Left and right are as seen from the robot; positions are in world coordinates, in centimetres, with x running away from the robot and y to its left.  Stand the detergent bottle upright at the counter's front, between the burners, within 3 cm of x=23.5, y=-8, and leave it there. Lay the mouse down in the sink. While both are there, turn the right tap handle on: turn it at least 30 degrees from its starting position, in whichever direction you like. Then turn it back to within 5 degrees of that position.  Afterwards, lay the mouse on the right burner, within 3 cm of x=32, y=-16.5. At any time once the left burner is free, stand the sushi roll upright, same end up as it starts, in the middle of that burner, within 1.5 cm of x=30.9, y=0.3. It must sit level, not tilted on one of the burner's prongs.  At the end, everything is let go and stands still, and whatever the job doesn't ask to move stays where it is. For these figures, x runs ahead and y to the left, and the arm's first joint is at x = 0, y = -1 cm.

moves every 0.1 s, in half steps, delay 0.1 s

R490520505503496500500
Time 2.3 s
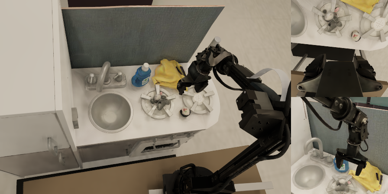C563 R565646327496599486404492474056

R482536511506490500500
R472554511504486498500
R467564508505484497500
R479546500501488498500
R482544500501488498500
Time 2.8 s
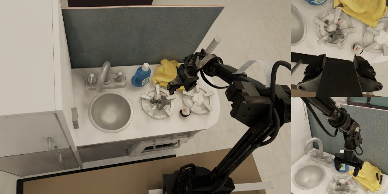C563 R560656331497600493406495467056

R479552506504488498500
R477554502503486497500
R487534497501488498500
R495526496501492498500
R497528500501492498500
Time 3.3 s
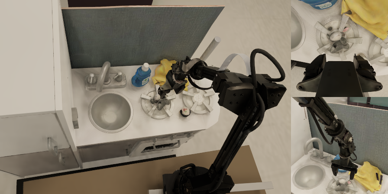C563 R555666333499600498409498460056

R495530496498492499500
R497526495500492497500
R498518499501494498500
R498516499500496500500
R500516497501494498500
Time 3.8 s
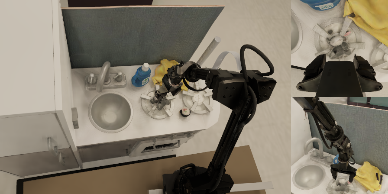C563 R554672333500600499410499456056

R498514499
R498514499
R500510497
R501504498
hold
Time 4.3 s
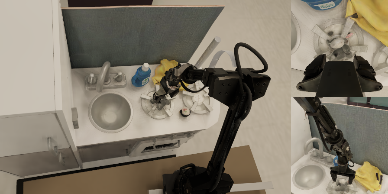C563 R554675333500600499411499455056

hold
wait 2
R511516496
R521532494
R519540490
R512538492
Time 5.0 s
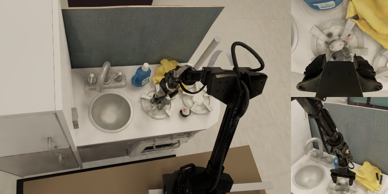C563 R554678333500600501412500452056

R508532497
R506524500
R505512504502502501460
R505502504502502501460
R503502503500502500460
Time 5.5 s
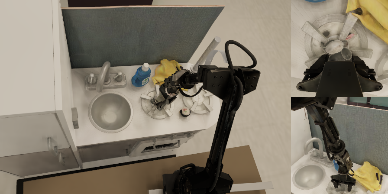C563 R556684331500600499412500452045

R503502503500502500460
R503502503500502500460
R495488496
R489472485
R489452491
R496438499
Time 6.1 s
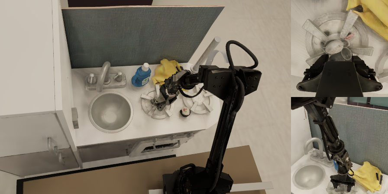C563 R556682330500600499412500453045

R497456503
R498480499
R500494494
R498494496
R498492496
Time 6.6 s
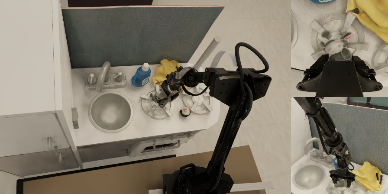C563 R555677331500600500412500453045

R500492497
R498494499
hold
hold
hold
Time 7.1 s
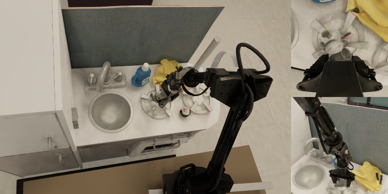C563 R555676330500600500412500453045

hold
R476500498500504500490
R452498498500508500490
R437498496500504500490
R430500498502504501490
R431500501502506501490
R428502499502506501490
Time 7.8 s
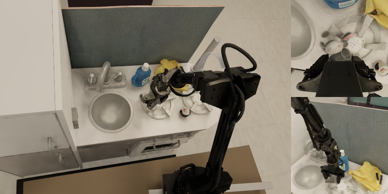C563 R544676327501600498408500461045

R425504502504506501490
R423510500502506501490
R423518497502506501490
R422522496502506501490
R428534489502506501490
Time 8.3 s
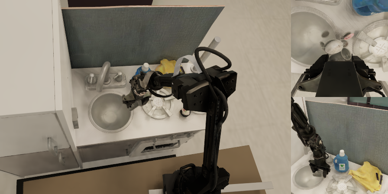C563 R527677325501600498405500470045

R434544485502506501490
R452538488502504501490
R461546490502506501490
R462554492503508503490
R465556489502506501490
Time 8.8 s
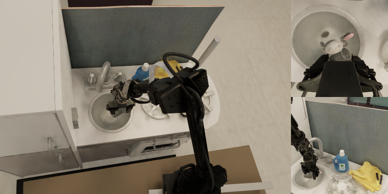C563 R516686320502600498403501477045

R475538492
R482532503503502503490
R485534508
R488534508
R489528507502502501490
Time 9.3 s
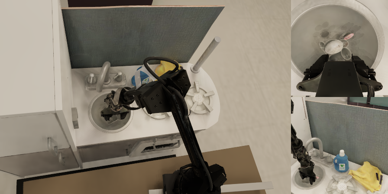C563 R513695318502600498402502480045

R491522508
R491520511
R489520509
R491520508
R491520508503502503490
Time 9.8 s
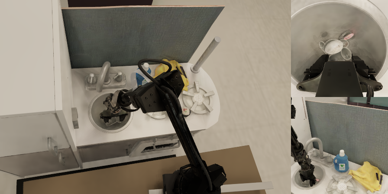C563 R513700317503600497402502481045

R492516509
R492510509503502503514
R492506509503502503512
R492504509503500503510
R496506507
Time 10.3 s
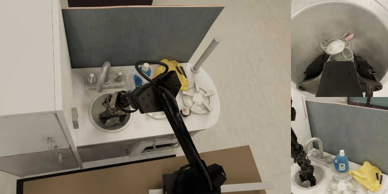C563 R512701318502600498402501481054

R496506507
R498504506
R499502504
hold
hold
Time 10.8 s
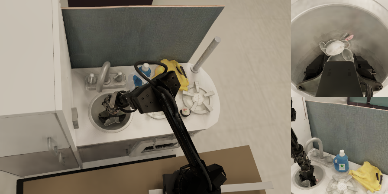C563 R511702318502600498402501481055

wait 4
R500472500
R500444500
R513428503502512501495
R529422506500526500495
R555434510498534499500
R572440520500538500500
